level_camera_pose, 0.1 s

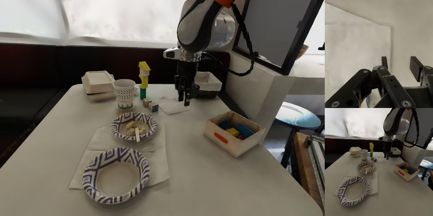R 105 309 588, 2 100 0, 45 -1 -89, 40. Camera 366, 3 51 86, 100 -6 0
R526577397502600500545499411040

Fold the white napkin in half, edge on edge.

R525578398500600500547500412040
